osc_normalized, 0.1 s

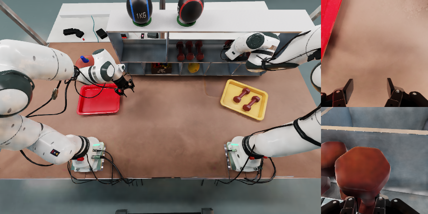R 673 -482 236, 65 -16 -75, 4 98 -17, 27. L 375 259 101, -21 -27 -94, 54 -83 12, 63. Camera -46 20 935, 35 1 -94, 0 -100 -1

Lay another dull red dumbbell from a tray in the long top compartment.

[0.002, 0.001, -0.018, 0.002, 0.006, 0.001, 1.00, 0.000, 0.000, 0.000, 0.000, 0.000, 0.000, -0.43]
